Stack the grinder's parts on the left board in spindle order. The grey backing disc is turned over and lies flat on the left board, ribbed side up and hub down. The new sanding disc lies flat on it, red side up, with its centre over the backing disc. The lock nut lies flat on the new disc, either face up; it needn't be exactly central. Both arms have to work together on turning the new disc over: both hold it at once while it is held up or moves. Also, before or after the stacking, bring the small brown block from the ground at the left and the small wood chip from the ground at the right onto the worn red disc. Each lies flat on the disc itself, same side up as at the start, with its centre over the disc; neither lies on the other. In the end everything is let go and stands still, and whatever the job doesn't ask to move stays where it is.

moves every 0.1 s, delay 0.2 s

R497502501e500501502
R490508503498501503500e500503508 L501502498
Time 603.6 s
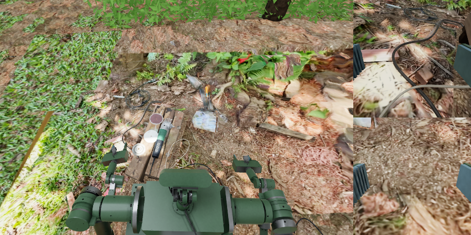C555 R614812392502560580600499498086e623804259 L411814410500537593596473511086e419806262

R478513507495501506500e499506518 L501502498
R467518510493501508500e498508527 L501502499
R459521511492502509500e497509533 L501502499
R453523511491503508500e497509539 L501502499
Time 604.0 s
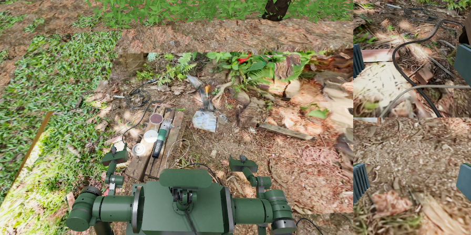C555 R606816393499564577600506497086e622805264 L411814410500537593596473511086e419806262

R452522512490503506500e497508545
R454521511490504504500e497506549
R458519510491506501500e497503551
R465516509493508498500e497500552
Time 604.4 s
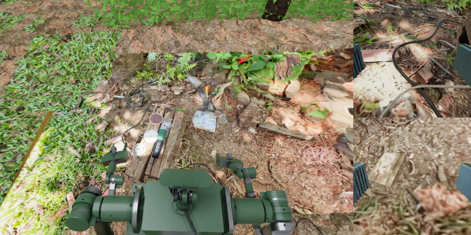C555 R586826398494574567598516491086e621809281 L411814410500537593596473511086e419806262

R474512510495509496500e498497552
R483509511497510494500e498495551
R492506513499511492500e499492548
R499502513502512492500e499491544
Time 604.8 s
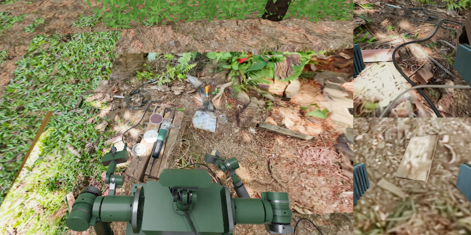C555 R573832400501580560597514480086e620809299 L411814410500537593596473511086e419806262

R503498513504511492500e500490537
R506496511504509493500e500491531
R507496509503507495500e500492522
R505498506502504497500e500495513
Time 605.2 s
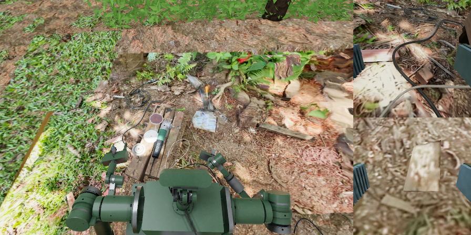C555 R571833405521577560593503463086e620806318 L411814410500537593596473511086e419806262

R503499503e500498505
R503500501
R503501501
R502501500
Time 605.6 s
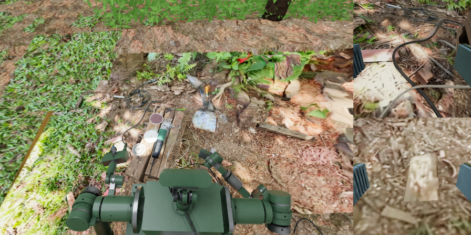C555 R571832407527575561591501459086e620804323 L411814410500537593596473511086e419806262

R502501500
R502501500
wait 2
R503505499500503500477
R506511498500505500476
R506513497500505499490
R504510497500503499500
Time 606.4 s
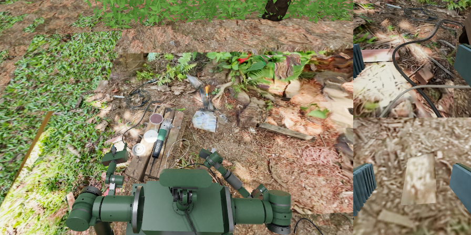C555 R573832408528574560590501457073e620804324 L411814410500537593596473511086e419806262

R501509499
R501510500
R501508500
R500506500
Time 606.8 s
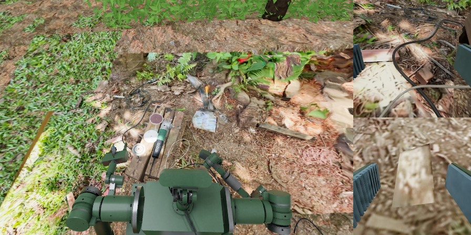C555 R574837407532574559588500452064e619805322 L411814410500537593596473511086e419806262

R500503500500500500460
R500501499500500500460
R500501500500500501460
R500501500500500500463
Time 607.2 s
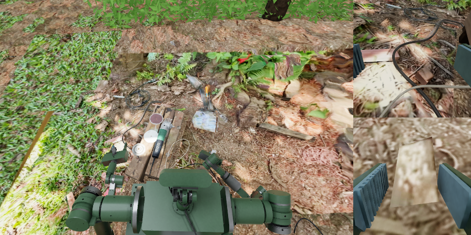C555 R574839407532574559588500453043e619805321 L411814410500537593596473511086e419806262

R501500500500500500463
R500500499500500500463
R496485502
R492469505
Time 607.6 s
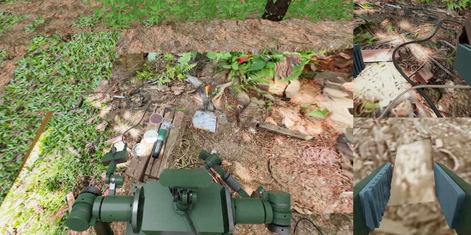C555 R574839407531574559588501453039e619805322 L411814410500537593596473511086e419806262

R483466511500491500490
R475468515500484500490
R470469518500482501490
R467470521500482501490
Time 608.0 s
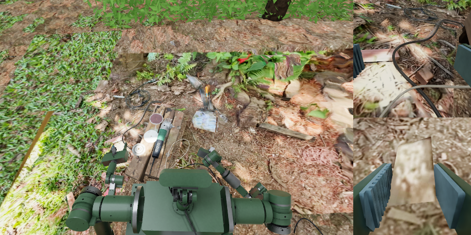C555 R570831408529575560591499458039e617803326 L411814410500537593596473511086e419806262

R465470522501482500490
R465470520501482500490
R465470521501482500490
R465470521500482500490
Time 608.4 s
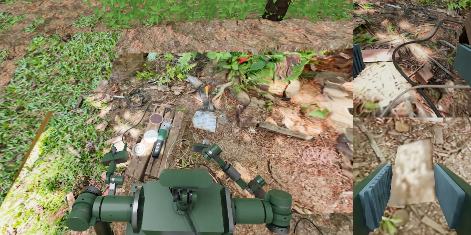C555 R555817418509575566599500487038e616798337 L411814410500537593596473511086e419806262

R465470521500481500490
R465469521501482501490
R480482512500490501490
R495494503
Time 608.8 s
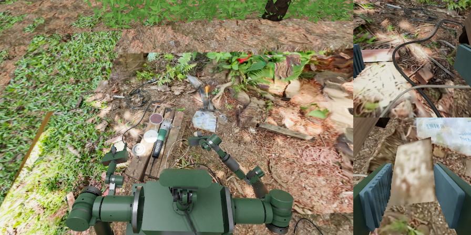C555 R540804426490575566599500515038e613791348 L411814410500537593596473511086e419806262

hold
hold
hold
R499500503e498500501
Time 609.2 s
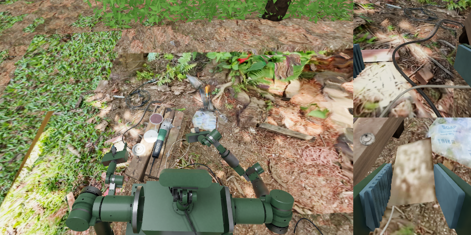C555 R536800429486574566598501520038e612788352 L411814410500537593596473511086e419806262

R493497511501499500490e493497504
R487493521501497500490e486494508
R479490528500495500490e478491512
R473487535500495501490e472487515
R467485539500494501490e467484516
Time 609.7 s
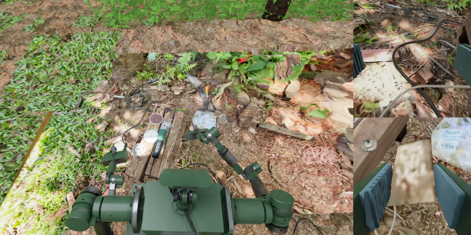C555 R534800433485574565597500522038e609788353 L411814410500537593596473511086e419806262

R463484539500492501490e464481516
R458484537500491501490e462478515
R455486535500490501490e460476514
R452488530500489501490e460475511
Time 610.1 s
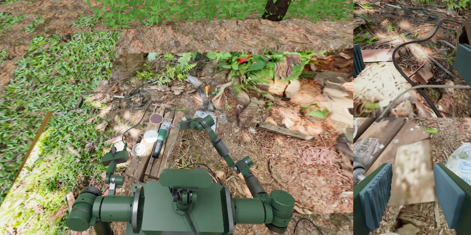C555 R520794451478574563594500533038e594780360 L411814410500537593596473511086e419806262

R450491523500489501490e461474508
R449493516500489501490e462474506
R451495509500489500490e465475503
R455498504500489500490e469477501
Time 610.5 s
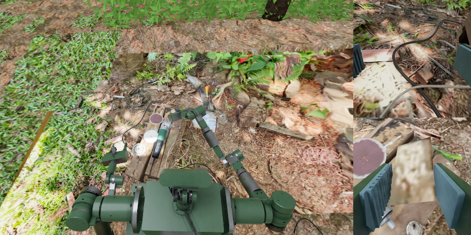C555 R500791463467574558588501548038e577769365 L411814410500537593596473511086e419806262

R459500500500490500490e473480500
R467501497500493500490e479484499
R474500496500494500490e484488499
R485500497501496499490e491493499
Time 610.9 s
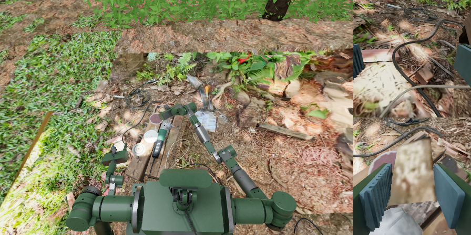C555 R484791465460575553580500560038e566760366 L411814410500537593596473511086e419806262

R495499499e497498500
hold
hold
hold
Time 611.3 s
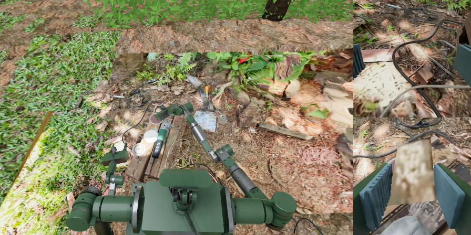C555 R477791464457574551577500564038e561757366 L411814410500537593596473511086e419806262

hold
R499514504e499500499
R499545510e497502497
R502567512e496503496
R504557507e497502497
R502524501e499501499
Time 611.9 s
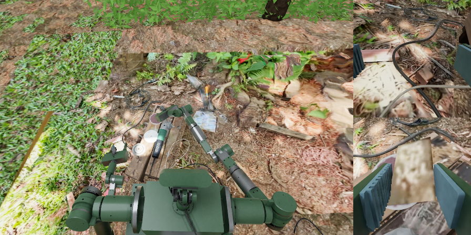C555 R477802468457574552577499564038e561757366 L411814410500537593596473511086e419806262

R500505499
hold
hold
hold
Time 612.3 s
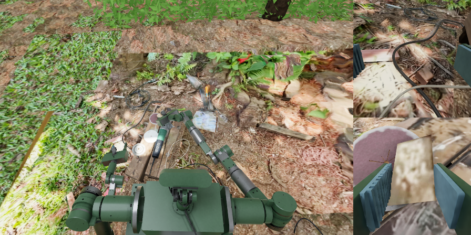C555 R477813468457574552577499564038e560758365 L411814410500537593596473511086e419806262

R500502500
R500503500
R501503500
R501503500
R500504500
R500500500
R500500500
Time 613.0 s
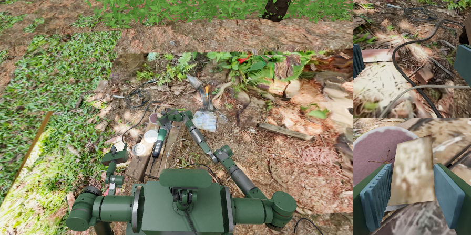C555 R477812469457574552577500564038e560758365 L411814410500537593596473511086e419806262

R500502499
R501500500
R501500500
R500501499500500500514
R500501499500500500514
R500500500500500500510
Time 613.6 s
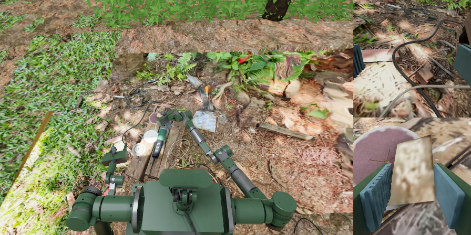C555 R477812469457573552577499564039e560758365 L411814410500537593596473511086e419806262

hold
hold
hold
R504487496
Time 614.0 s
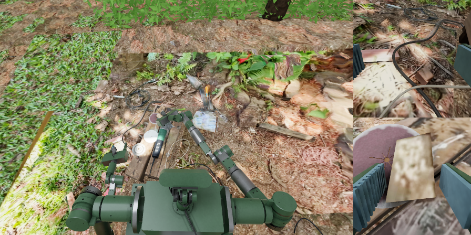C555 R477813468457574552577500564052e561759364 L411814410500537593596473511086e419806262

R507475492
R513469485
R517466480
R521468477500500500506
R522469476500500500506
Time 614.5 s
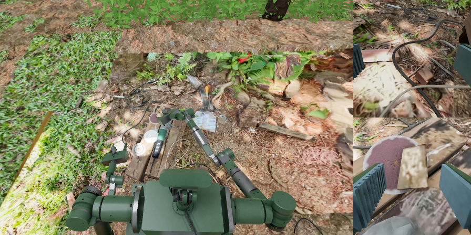C555 R479804465457574552576499565052e564763363 L411814410500537593596473511086e419806262

R522469475500500500505
R522469476
R522468476500501500505
R522469476
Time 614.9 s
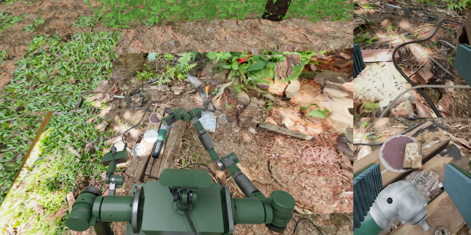C555 R488790454457574552576499565060e571771361 L411814410500537593596473511086e419806262

R512483486
R503496497
hold
hold
